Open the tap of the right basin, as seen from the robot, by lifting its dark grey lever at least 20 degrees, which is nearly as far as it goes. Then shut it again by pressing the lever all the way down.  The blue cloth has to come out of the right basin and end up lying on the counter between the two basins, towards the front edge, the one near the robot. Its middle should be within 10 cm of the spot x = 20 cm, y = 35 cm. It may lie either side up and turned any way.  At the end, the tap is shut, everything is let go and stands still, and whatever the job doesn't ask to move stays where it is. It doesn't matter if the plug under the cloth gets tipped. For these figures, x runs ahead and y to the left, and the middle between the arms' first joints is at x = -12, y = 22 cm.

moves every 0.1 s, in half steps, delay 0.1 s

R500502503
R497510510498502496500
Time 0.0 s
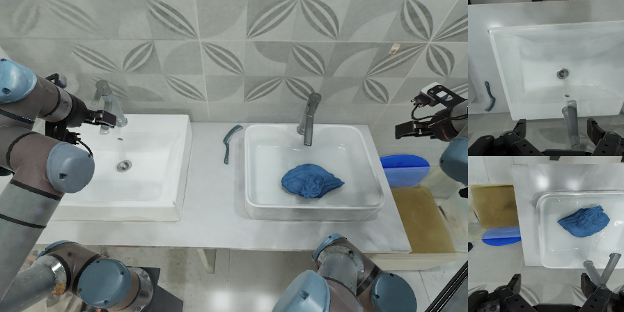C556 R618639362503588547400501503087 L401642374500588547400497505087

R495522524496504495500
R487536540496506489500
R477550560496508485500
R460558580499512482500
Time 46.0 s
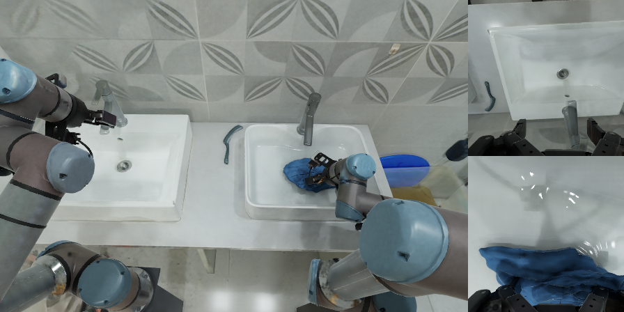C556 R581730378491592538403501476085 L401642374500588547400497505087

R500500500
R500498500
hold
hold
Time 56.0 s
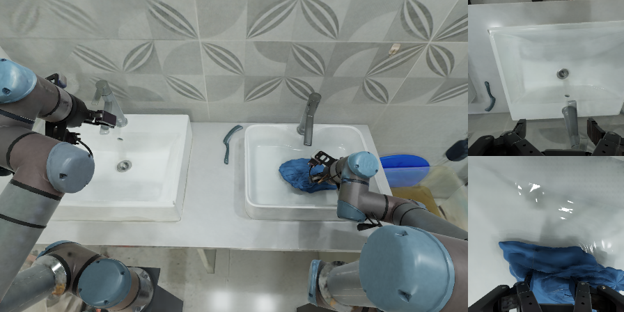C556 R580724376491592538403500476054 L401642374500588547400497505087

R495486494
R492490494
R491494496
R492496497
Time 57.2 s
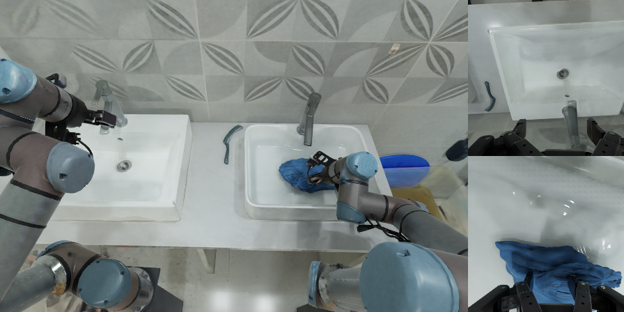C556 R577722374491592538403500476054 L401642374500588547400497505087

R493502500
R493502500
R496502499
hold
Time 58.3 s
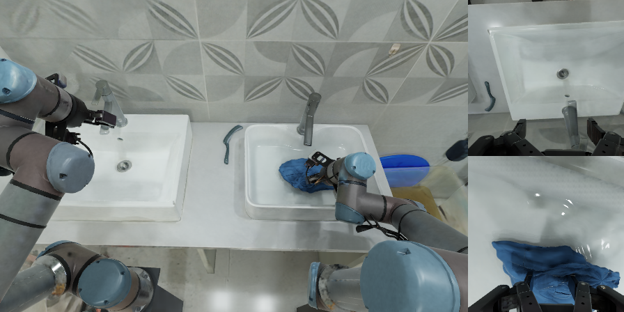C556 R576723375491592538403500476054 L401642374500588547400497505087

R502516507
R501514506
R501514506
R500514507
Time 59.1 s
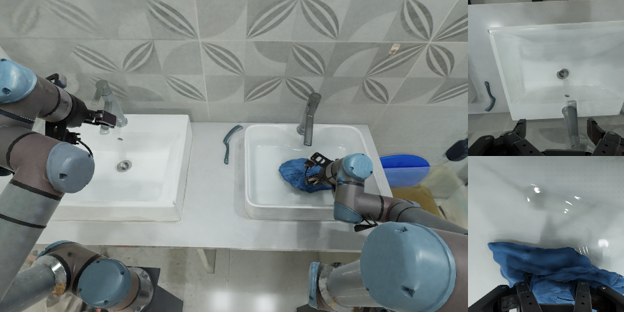C556 R577726376491592538403500476054 L401642374500588547400497505087

R499508504
R500508503
R500508503
R500508503
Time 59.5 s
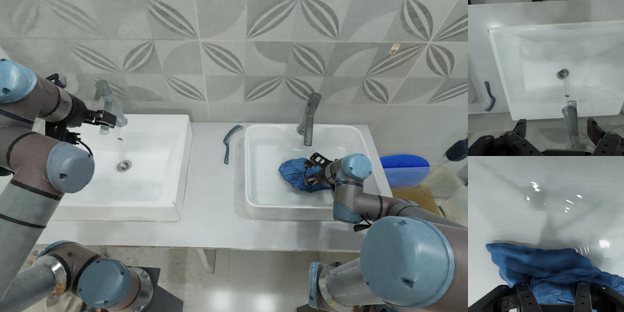C556 R577728377491592538403500476054 L401642374500588547400497505087

R500508503
R499508504
R499508504
R499508504
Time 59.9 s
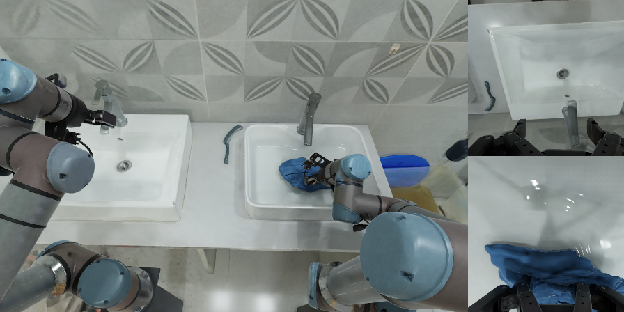C556 R577728377491592538403500476054 L401642374500588547400497505087

R499508502
R500500500
R500500500
R501498498
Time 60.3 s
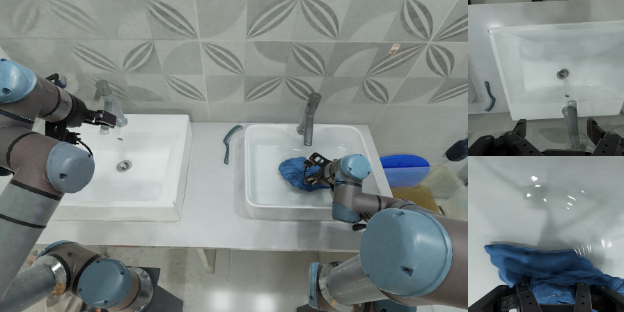C556 R576729378491592539403501476054 L401642374500588547400497505087

R500496497
R500494497
R500492500
R500494500
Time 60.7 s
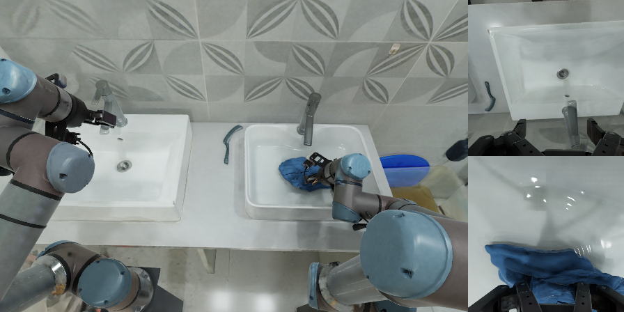C556 R576728378491592538403500476054 L401642374500588547400497505087

R502494501503500500460
R502496501503500500460
R502496501503500500460
hold
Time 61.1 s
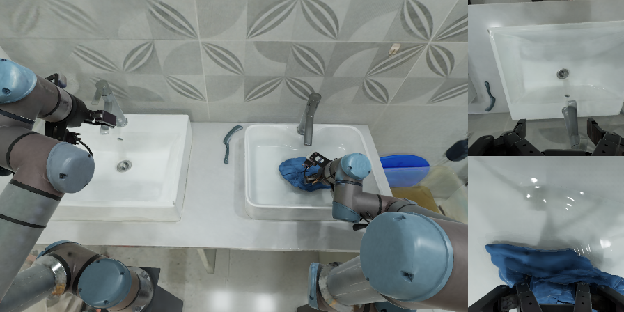C556 R576728378491592539403500476049 L401642374500588547400497505087

R500498500500500500460
R500500500500500500470
R500502500500500500478
R500502500500500500480
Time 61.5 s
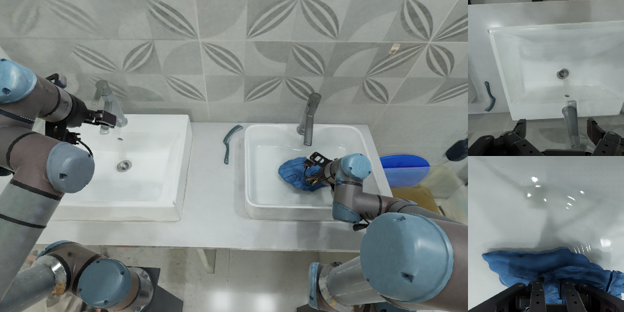C556 R576727378491592539403501476020 L401642374500588547400497505087

R500502500500500500481
R500502500500500500481
hold
hold
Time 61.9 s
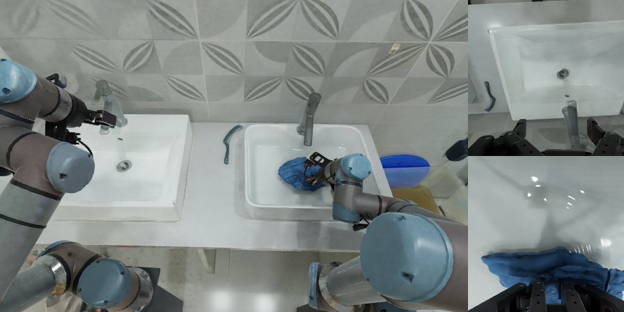C556 R577727378491591540403501476018 L401642374500588547400497505087

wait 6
R500496497
R499492494
R502486491
R502480491
R503474490
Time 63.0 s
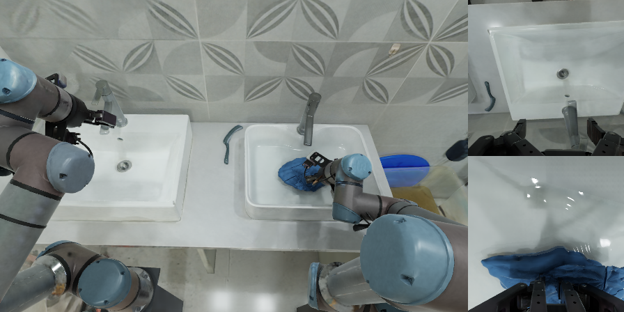C556 R576727377491592539403501476017 L401642374500588547400497505087

R502468487500500500485
R502464487500500500486
R502462487500500500486
R504464488500500500486
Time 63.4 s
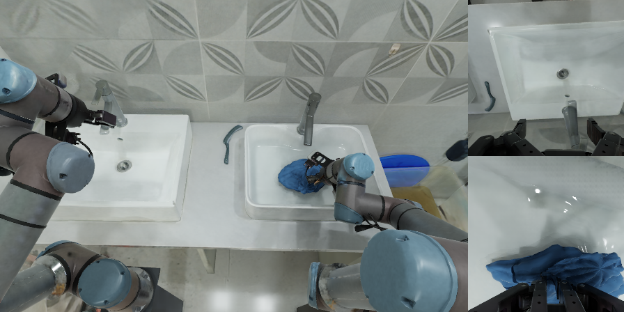C556 R577724376491592539403501476014 L401642374500588547400497505087

R504468491
R503476492
R502482497
R501488498
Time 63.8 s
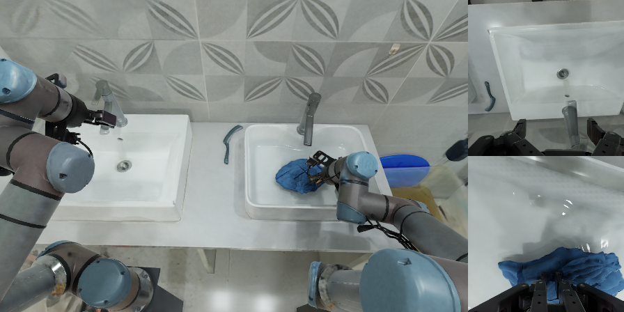C556 R577721374491592539403501476014 L401642374500588547400497505087

R502492501
R502494501
R500496503
R500496503
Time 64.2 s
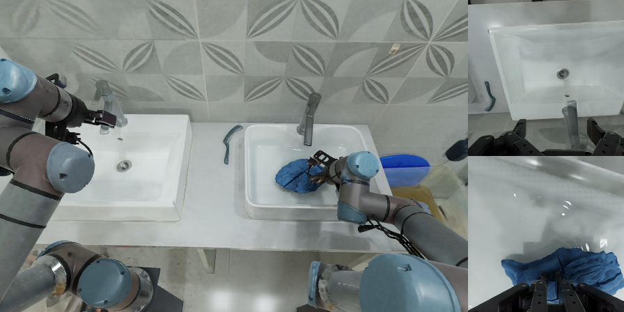C556 R577720374491592539403501476014 L401642374500588547400497505087

hold
hold
hold
hold
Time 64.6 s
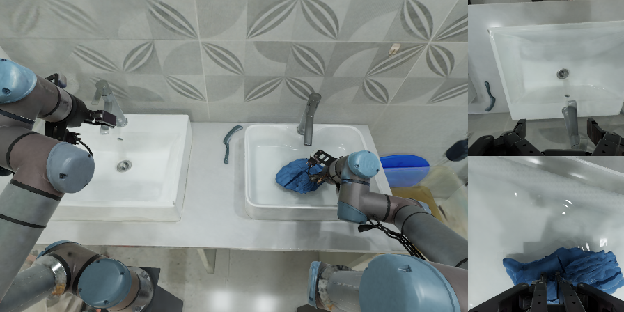C556 R577719374491592539403501476013 L401642374500588547400497505087

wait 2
R500490493
R501480488
R509448472
R517418455
R525390437
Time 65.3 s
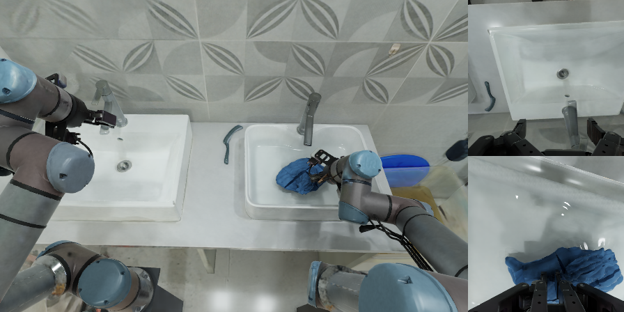C556 R578717373491592539403501476013 L401642374500588547400497505087

R529370422
R520352420
R508342420
R488334430
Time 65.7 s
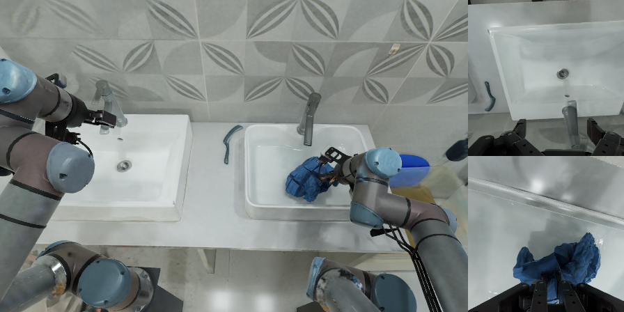C556 R581702365491592539403501476013 L401642374500588547400497505087

R472330441
R471368458
R464368465
R459364469
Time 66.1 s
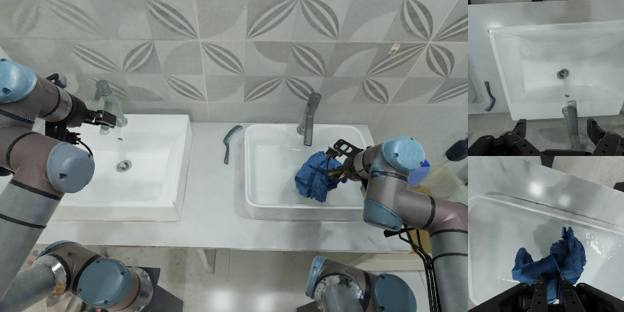C556 R579683358491592539403501476013 L401642374500588547400497505087

R465392476
R475422483
R486456489
R492478494
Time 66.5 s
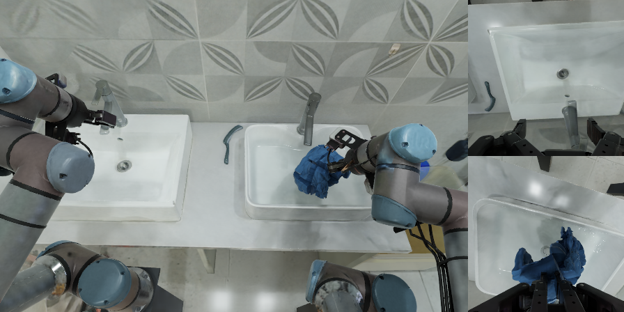C556 R575670355491592539403501476013 L401642374500588547400497505087

R497490498
R498496499
hold
hold
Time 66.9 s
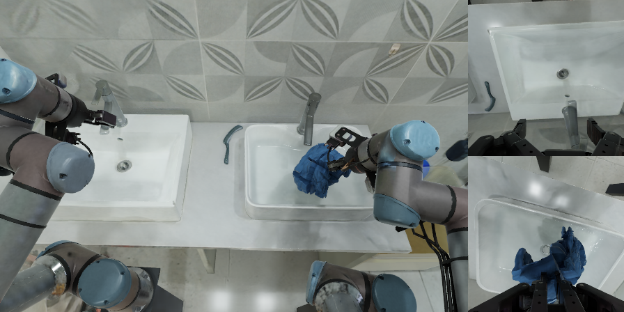C556 R574667354491592539403501476013 L401642374500588547400497505087

R502504501
R502504501
R502504501
R502504501
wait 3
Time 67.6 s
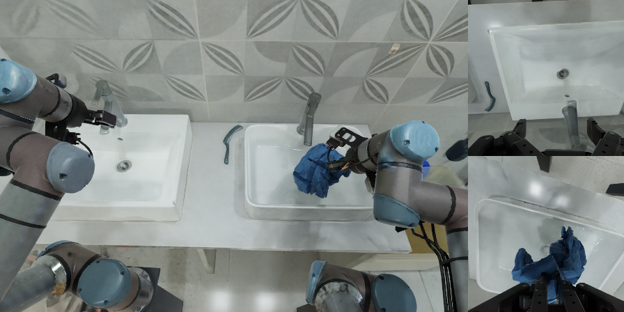C556 R574668355491592539403501476013 L401642374500588547400497505087

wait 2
R494498501
R484492505496502502490
R466482512492504507490
R446472522486506509490
R420464530482508511490
R394460538476510512490
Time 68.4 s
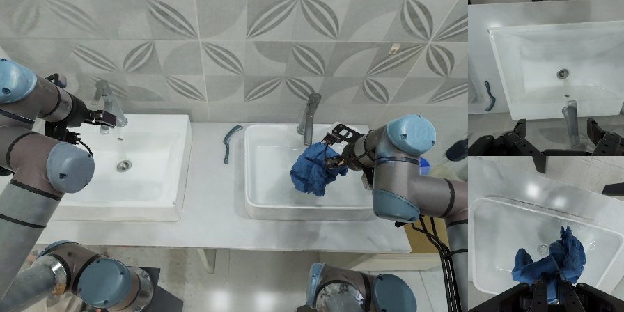C556 R570666356489593536403498477012 L401642374500588547400497505087

R365460543472512511490
R336462544468516509490
R309470544465518506490
R282480536463518502490
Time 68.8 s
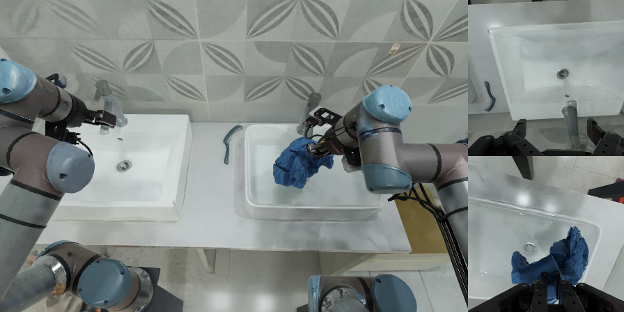C556 R556661361486595526402490483012 L401642374500588547400497505087

R261492525464520498490
R246506508468520493490
R300510499476516492490
R296520484478514489490
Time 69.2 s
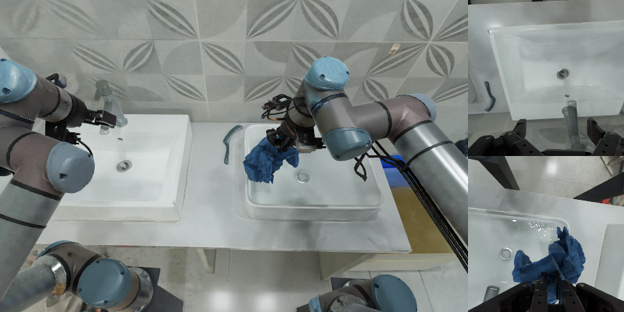C556 R529660365487598513401488492012 L401642374500588547400497505087

R295528470481514488490
R284536454481514486490
R285542443485514484490
R303544436488512483490
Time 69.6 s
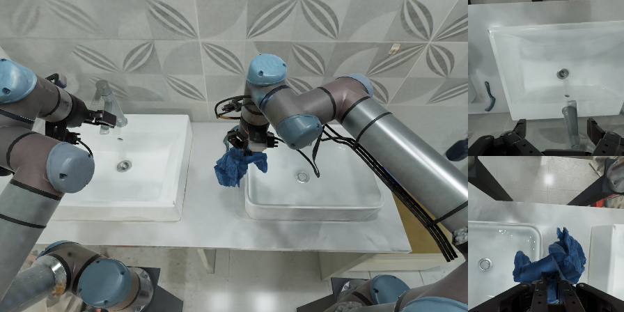C556 R504663362493600505400493499012 L401642374500588547400497505087

R334542437491510486490
R377532450494508488490
R421522465498506493490
R456512479
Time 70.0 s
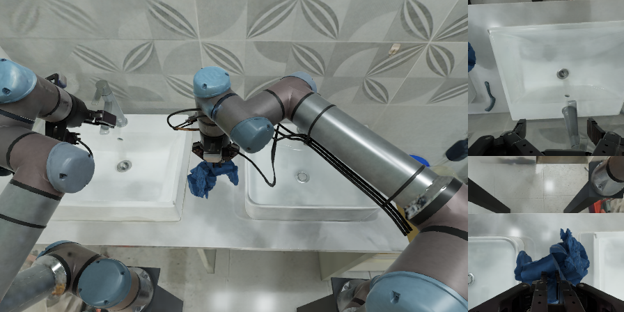C556 R482668355499600500400499504012 L401642374500588547400497505087

R477506487
R489502494
R494500498
hold
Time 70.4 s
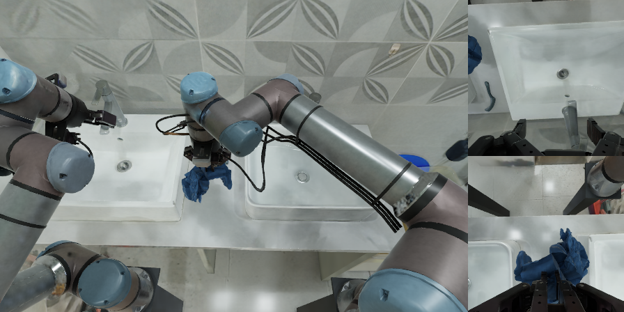C556 R479669353500600500400500505012 L401642374500588547400497505087

hold
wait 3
R499516504
R493560510
R487624518
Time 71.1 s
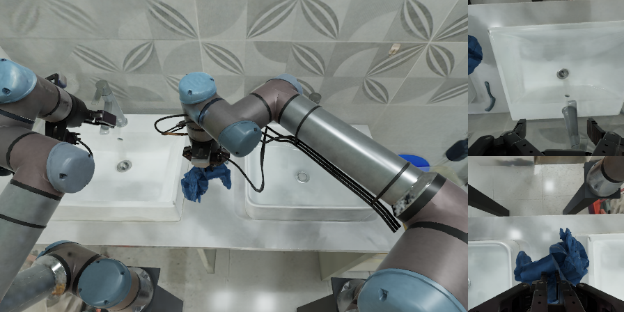C556 R478669353500600501400500505012 L401642374500588547400497505087

R483694520
R487748518
R493708510
R501722498
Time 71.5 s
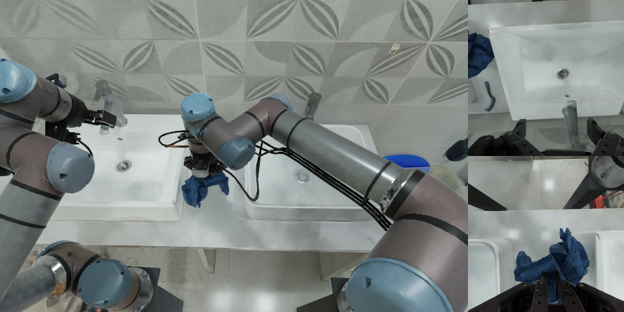C556 R476689356500600501400500505012 L401642374500588547400497505087

R512720487
R518712479
R521676476
R517622480
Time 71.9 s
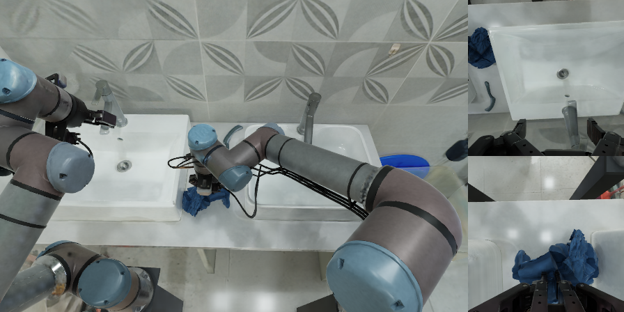C556 R477714355500600501400500505012 L401642374500588547400497505087

R514574485
R509540492
R505520494
R504512495
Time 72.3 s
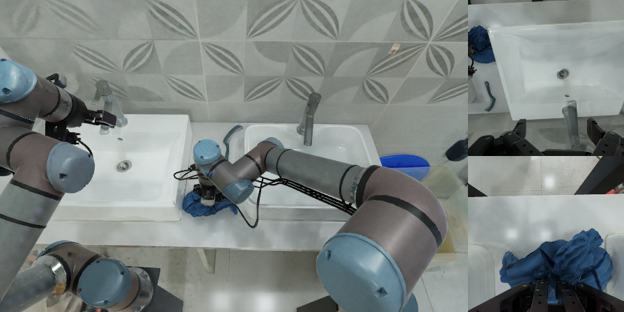C556 R478725354500600501400500505011 L401642374500588547400497505087

R502508497
R502506497
R502504497
R502504497
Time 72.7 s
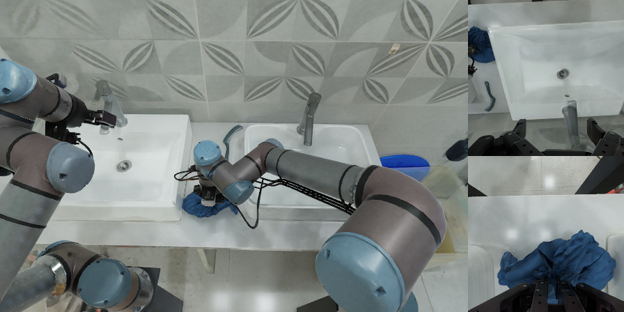C556 R479726353500600501400500505011 L401642374500588547400497505087

R502504497
R502504497
R501504498
R501502498498500499540
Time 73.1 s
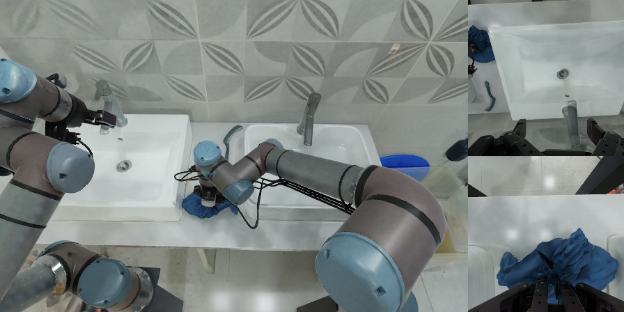C556 R479727353500600501400500505011 L401642374500588547400497505087

R500500500498500499540
R500498500500500500540
R499496502500500500540
R499492502500500500540
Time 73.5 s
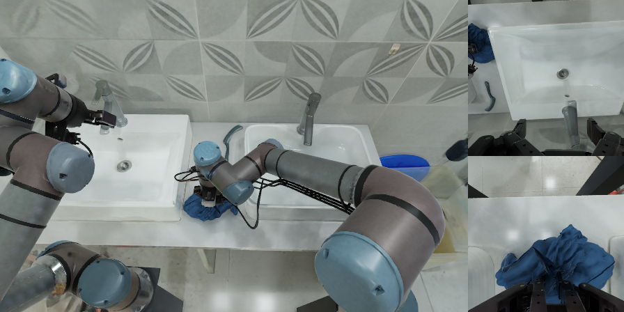C556 R479727353501600500400501505025 L401642374500588547400497505087

R499490502500500500532
R499480502500500500518
R499472502502500501514
R499442502502500501533
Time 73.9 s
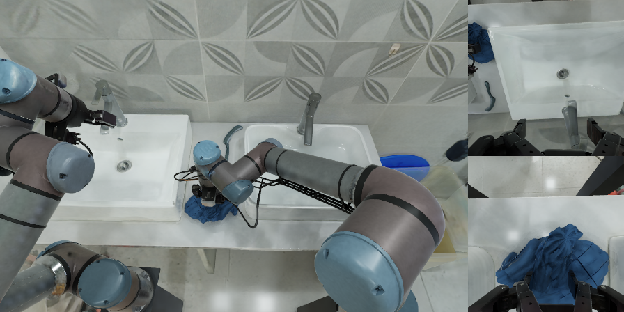C556 R479726353501600499400501505058 L401642374500588547400497505087

R499416502502500501526
R499380502502500501523
R500352500502500501523
R500332500502500501514
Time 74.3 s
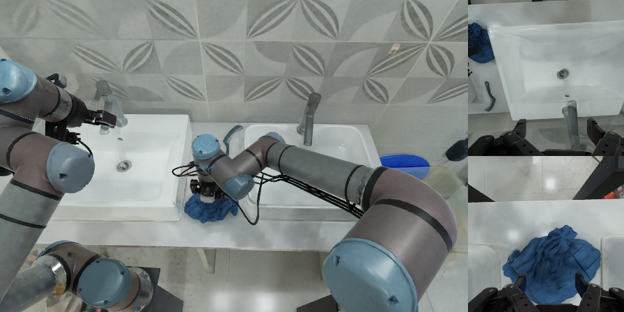C556 R479718353501600500400501505081 L401642374500588547400497505087

R500320500
R500360500
R501368498
R501376498
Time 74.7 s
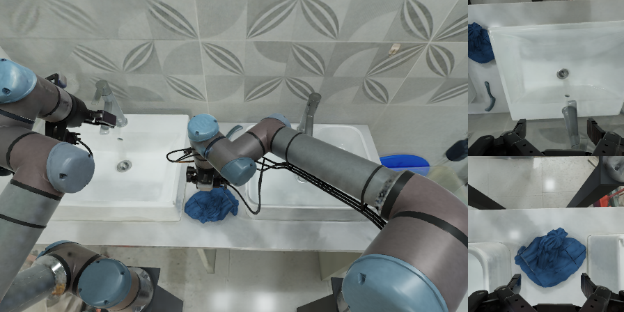C556 R479698353500600500400500505087 L401642374500588547400497505087

R501388498
R500398500
R500422500
R500442500
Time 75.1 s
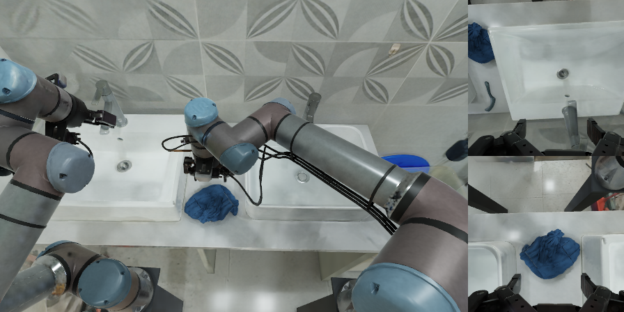C556 R479685353500600500400500505087 L401642374500588547400497505087

R500462500
R500476500
R500486500
R500490500
